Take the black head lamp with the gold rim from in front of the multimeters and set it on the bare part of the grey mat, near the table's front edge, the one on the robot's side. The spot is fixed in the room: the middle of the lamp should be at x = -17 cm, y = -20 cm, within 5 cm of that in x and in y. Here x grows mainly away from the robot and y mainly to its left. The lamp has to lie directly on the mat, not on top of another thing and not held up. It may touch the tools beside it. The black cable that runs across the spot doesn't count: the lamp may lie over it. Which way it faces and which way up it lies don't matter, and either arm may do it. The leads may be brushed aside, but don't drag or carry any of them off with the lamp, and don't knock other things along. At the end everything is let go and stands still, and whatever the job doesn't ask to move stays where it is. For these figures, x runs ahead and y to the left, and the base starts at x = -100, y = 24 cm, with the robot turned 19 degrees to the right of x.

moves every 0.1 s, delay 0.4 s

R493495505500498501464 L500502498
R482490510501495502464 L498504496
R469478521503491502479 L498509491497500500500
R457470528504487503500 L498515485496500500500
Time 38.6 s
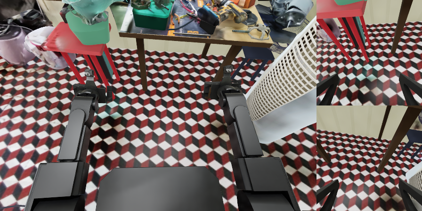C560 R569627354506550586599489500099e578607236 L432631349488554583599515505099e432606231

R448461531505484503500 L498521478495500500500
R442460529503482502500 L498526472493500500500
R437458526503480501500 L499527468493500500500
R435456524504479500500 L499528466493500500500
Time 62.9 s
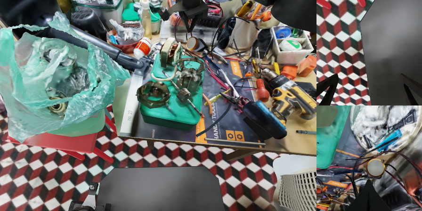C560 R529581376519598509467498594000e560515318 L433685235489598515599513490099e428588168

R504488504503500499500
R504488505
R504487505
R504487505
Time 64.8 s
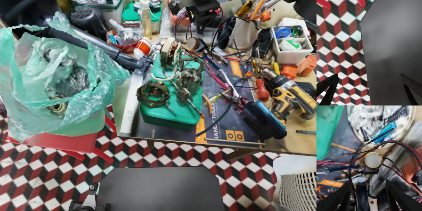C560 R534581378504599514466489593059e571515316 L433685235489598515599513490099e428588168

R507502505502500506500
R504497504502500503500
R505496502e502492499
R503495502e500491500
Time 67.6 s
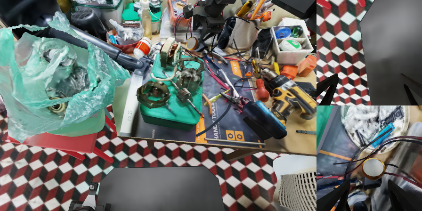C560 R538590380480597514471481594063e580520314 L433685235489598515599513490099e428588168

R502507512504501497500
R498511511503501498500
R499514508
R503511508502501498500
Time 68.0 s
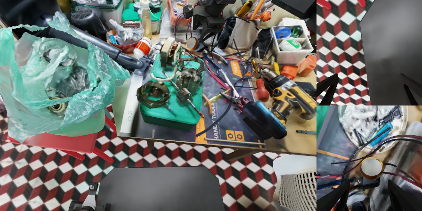C560 R538590381480597516471479593063e580521314 L433685235489598515599513490099e428588168

R504503507502501498500
R505498505
R504497505
R504497505502501498500
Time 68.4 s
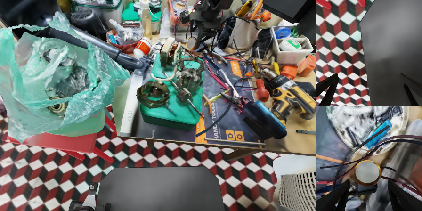C560 R536595384481596519471476593063e577522315 L433685235489598515599513490099e428588168

R503496504
R502496503
R502496503
R502496503
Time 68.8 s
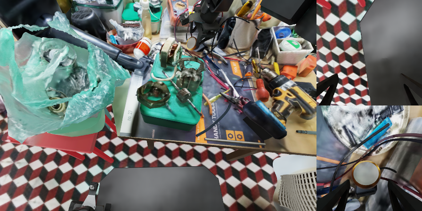C560 R537596385481596519471476593063e576523316 L433685235489598515599513490099e428588168

R503496503
R503496503
R502496503
R502496503
R502496503
R502496503
R502496503
R500503502
R499510502499501500500
R497517499
R497521499498501498500
R499518498
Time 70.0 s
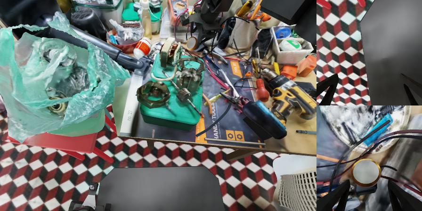C560 R537596385482596520472475593063e576523316 L433685235489598515599513490099e428588168

R500513501499501499500
R502507502
R502503501
R502502501
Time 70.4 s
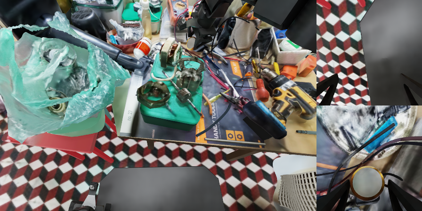C560 R535601384481597518472477593063e573525316 L433685235489598515599513490099e428588168

R501502500
R501502500
hold
hold
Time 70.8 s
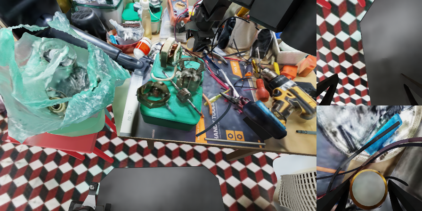C560 R535603385482597518472478593063e572526317 L433685235489598515599513490099e428588168

hold
R501501501500500500460
R501500501500500500460
R502500501500500499460
R502500501500500499460
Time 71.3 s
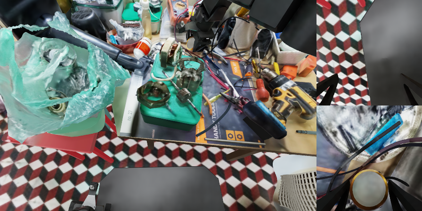C560 R535604385482597518472478593063e572527317 L433685235489598515599513490099e428588168

R502500501500500499460
R502500501
R502500501
R502500501
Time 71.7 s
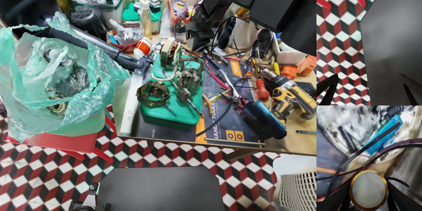C560 R535604385481597517472478593052e572527317 L433685235489598515599513490099e428588168

hold
R502500501
R502500501
hold
R502500501
R502500501
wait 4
R501494501
R501489500
R501480500
R498472500
R498460501502500502490
R497451501503499502490
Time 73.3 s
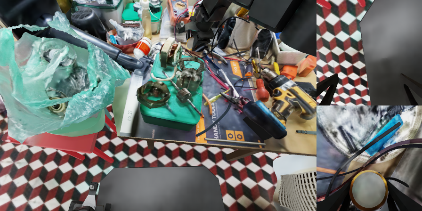C560 R535604384482597517472478593052e572526317 L433685235489598515599513490099e428588168

R496446499504498503490
R496446495503499503490
R498450494503498502490
R499455495504498502490e515472493
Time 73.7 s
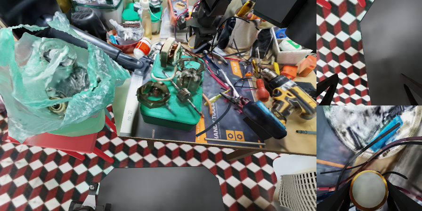C560 R536598382485598515473482595052e574524316 L433685235489598515599513490099e428588168

R498462496503498502490e512473494
R505470497503498497490
R501481498
R501487499503498500490
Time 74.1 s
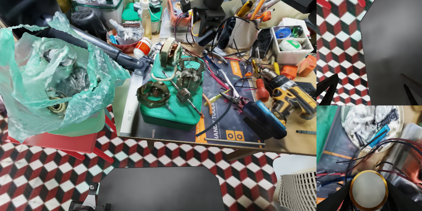C560 R535582379482597515474481595052e580518314 L433685235489598515599513490099e428588168

R501489501503498501490
R500489501
R499489501
R499489500
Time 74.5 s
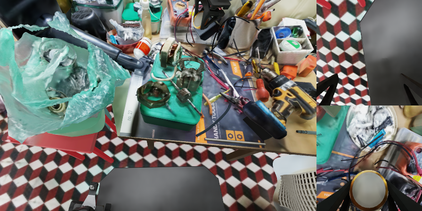C560 R535576378483597515473480594052e582513313 L433685235489598515599513490099e428588168

R499489500
R499489500
R499489501
R499489501
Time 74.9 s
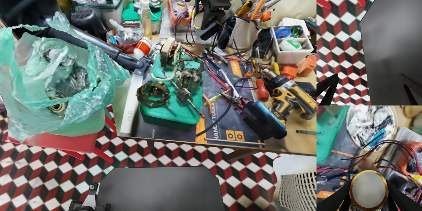C560 R536576378483597516473480594052e583513313 L433685235489598515599513490099e428588168

R499489501
R499489501
R499489501
R500489492
R501489483
R505492465501497500490
R506494453501496500490
R505494442502493500490
R502492436501493501490
R501493432501492500490
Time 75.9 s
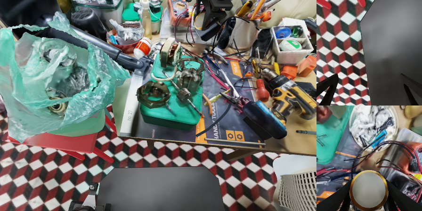C560 R536575374483597517475479594052e588513310 L433685235489598515599513490099e428588168

R501492433502493500490
R501491432502493501490
R503492432502493501490
R503494432501493501490
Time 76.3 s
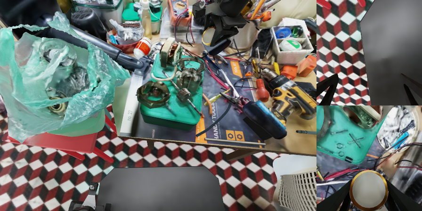C560 R540576353483597516473480594052e605513301 L433685235489598515599513490099e428588168

R503496431501493501490
R503507433500494501490e524514473
R503518435500494501490e521522475
R500531448499495502490
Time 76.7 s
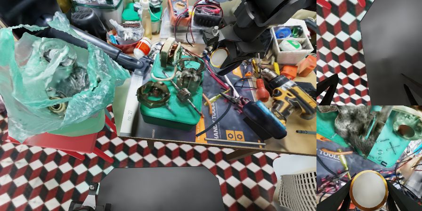C560 R543576329483597517469478593052e617513291 L433685235489598515599513490099e428588168

R499533460499496501490
R499535474
R499534479
R502533482
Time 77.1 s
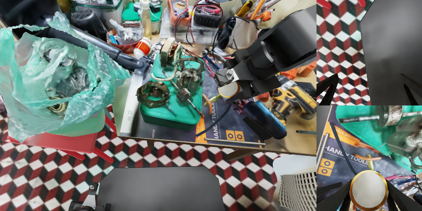C560 R545583307482597517466478591052e625518282 L433685235489598515599513490099e428588168

R503531482496500499490
R501520488
R500510495
R500504499
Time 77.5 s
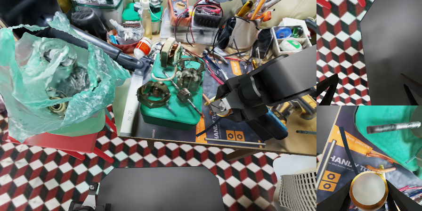C560 R544595301480596518464476590052e626527280 L433685235489598515599513490099e428588168

R501503499
R501502498
R501502498
R501502498
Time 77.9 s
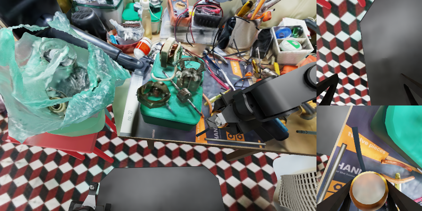C560 R544603297481597516463478590051e626532280 L433685235489598515599513490099e428588168

R501502498
R501502498
R501502498
R501502498
R501502498e502505496
R501502498
R501502498
R502502498
R502502498
R501502498499500500522
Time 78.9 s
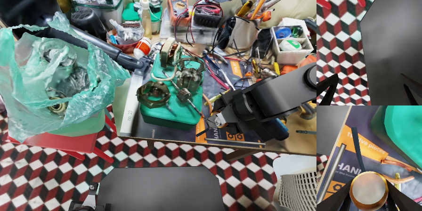C560 R544603297481597517464477590051e626532280 L433685235489598515599513490099e428588168

R501502498499500500522
R501502499499500500519
R501499502
R501498502
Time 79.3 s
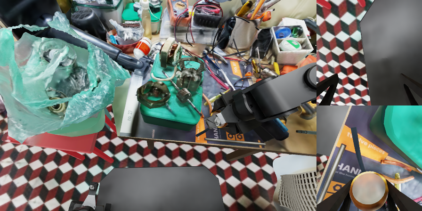C560 R544603297481597516464477590052e626533280 L433685235489598515599513490099e428588168

R500498502
R500498502
R502491501
R503483500
